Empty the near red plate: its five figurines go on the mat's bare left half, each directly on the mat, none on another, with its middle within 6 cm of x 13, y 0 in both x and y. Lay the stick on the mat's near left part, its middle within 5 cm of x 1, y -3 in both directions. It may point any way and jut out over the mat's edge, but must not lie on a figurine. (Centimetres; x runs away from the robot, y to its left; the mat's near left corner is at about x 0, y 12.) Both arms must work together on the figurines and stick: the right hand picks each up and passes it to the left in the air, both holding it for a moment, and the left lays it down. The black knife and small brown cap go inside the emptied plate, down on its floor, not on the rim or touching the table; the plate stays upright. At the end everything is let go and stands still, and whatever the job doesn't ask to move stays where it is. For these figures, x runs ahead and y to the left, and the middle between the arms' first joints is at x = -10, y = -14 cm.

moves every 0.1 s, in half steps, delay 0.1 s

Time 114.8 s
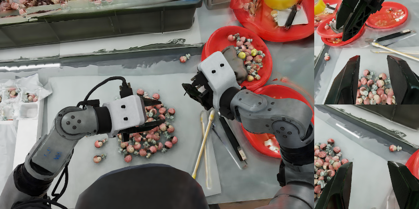C573 R517639306449560561579506560040e567626255 L502631285587543523517516403031e437629242

R496520512486530502500e497494510 L475508493496498499500
R490520513485528504500 L475508493496500499500
R482520512487528506500 L475508493496500499500
R486520512487528504500 L475510493494498499500
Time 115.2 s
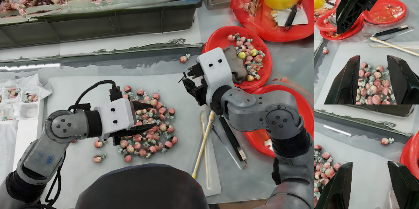C573 R518642309461565565590511543040e564627257 L497633284587543522518513403031e435629238

R488520513488528502500 L475508493
R490518515490526501500 L475510493496498499500
R490518513490526501500 L473510494496498501500
R490518513490524499500 L473510494494498501500
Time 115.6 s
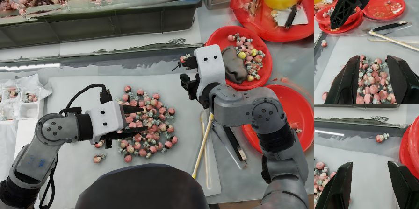C573 R517645312473569567596514525040e560629258 L493635283587544522520511403031e433629234

R488518513490524499500 L473510494
R488518515492522499500 L475510493494498499500
R490518515494522497500 L475510493
R492516517495522495500 L473508492496498499500
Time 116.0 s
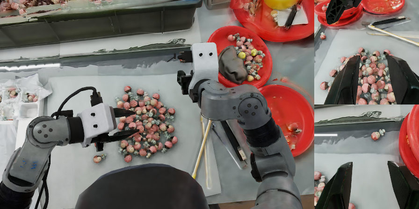C573 R517649315483573566598515509040e555630260 L488637282587545522521508402031e431628230

R490516517495520495500 L473510492496498499500
R490516517497518496500e459508509 L473510494494498501500
R490516517497518494500e459508507 L473510494494498501500
R492512517499518494500 L473510494494498499500
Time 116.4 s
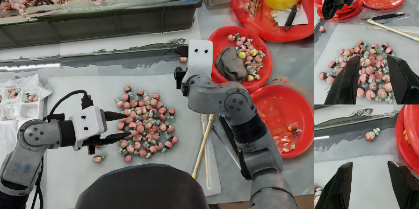C573 R516652317493577564599513495040e550631261 L484639280586546522522505403031e430628227

R495510520499518492500 L473510492496498499500e498504482
R492512517501516492500 L475508493496498499500
R488512517501514492500 L474508497
R488506513503508494500 L482506498
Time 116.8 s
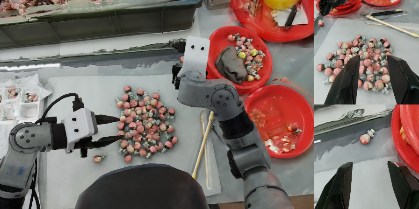C573 R517655320504578562598509482040e545632262 L480640279587545521522502403031e430628224

R486504512503508494500 L484508498498498502500
R484504512503508494500 L486508496
R482502512503506494500 L486508496496498501500
R486502512505506495500 L486506496
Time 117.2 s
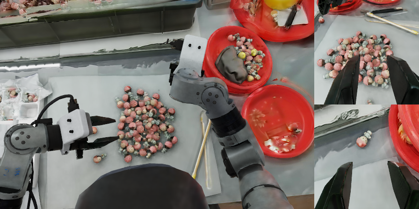C573 R517658322511579561597506475040e542632263 L478641278587545521523501403031e430628223

R484500512505504495500 L486506498
R482500512504504497500 L488506498
R483498510504502497500 L490504499498498502500
R485498510506502497500 L490506497
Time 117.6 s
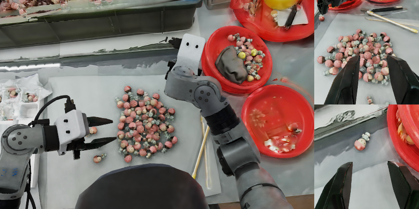C573 R517659324517579560595503469040e540631264 L476642278587545521523500403031e429628223

R483496510506502497500 L492504497
R482494512506500497500 L492504497
R480494512507500495500 L492504499
R483494510507500495500 L492506497
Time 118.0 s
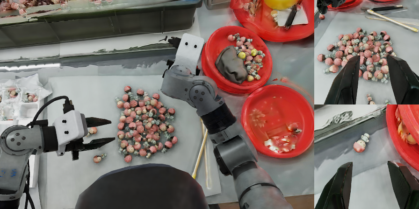C573 R517661325520578559594502465040e538631264 L476642278586546521524500403031e429627222

R483496510506500497500 L492504497
R483494510506500497500 L492504497498498502500
R480494512506500497500e473496503 L492504499
R480494512507500495500e473496503 L494504499
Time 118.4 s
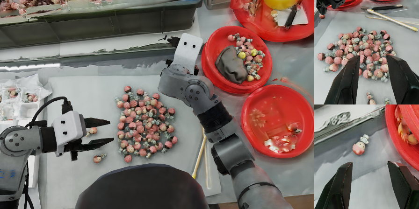C573 R517662326523577559593501462040e537630265 L475642278586546521524500403031e429627222

R486492512507502495500 L494504499
R490490513507502495500 L494504497
R484492512506502497500 L492504497
R482490512506498499500 L494504497
